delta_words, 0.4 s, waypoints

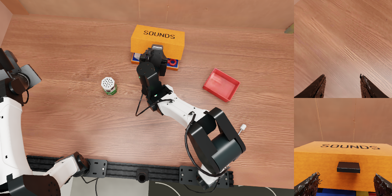R 36 640 406, 12 23 97, 99 0 -12, 61. L -429 589 273, -38 76 52, 81 0 59, 38. Camera 814, 1 95 32, 100 -1 0

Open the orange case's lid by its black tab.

R right 5 up 8 away 7 tipaway 1 cw 1 tipleft 1 close 1 L right 3 down 5 near 2 tipnear 1 close 1
